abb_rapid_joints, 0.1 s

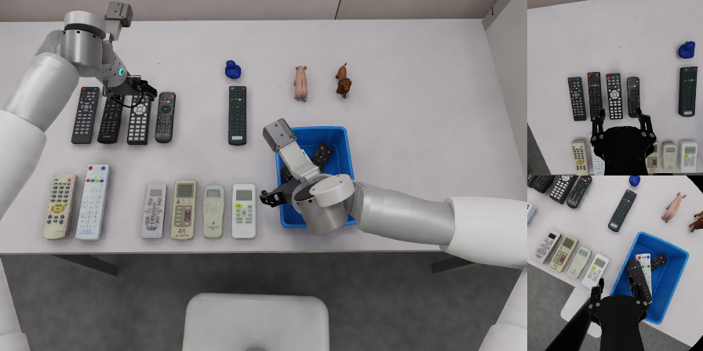R joints 80 42 -94 -118 128 32 -59, 401 -73 125, 43 24 -87, 48 -88 0, 58. L joints -89 30 100 -44 -130 62 35, 637 244 113, 26 0 -97, -3 -100 -1, 71. Camera 148 -5 849, 36 -5 -93, -4 -100 3
T_ROB_R: MoveAbsJ [79.7,42.3,-93.9,-118.5,127.6,32.4,-58.9], vmax, fine, tool0;
T_ROB_R: g_MoveTo 57.8;
T_ROB_L: MoveAbsJ [-89.1,30.1,99.8,-43.5,-129.9,61.8,35.4], vmax, fine, tool0;
T_ROB_L: g_MoveTo 71.0;

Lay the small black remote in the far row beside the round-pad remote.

T_ROB_R: MoveAbsJ [81.0,60.3,-94.3,-126.1,109.4,43.2,-38.5], vmax, fine, tool0;
T_ROB_R: g_MoveTo 57.5;
T_ROB_L: MoveAbsJ [-89.1,30.1,99.8,-43.3,-129.6,62.0,35.0], vmax, fine, tool0;
T_ROB_L: g_MoveTo 72.4;
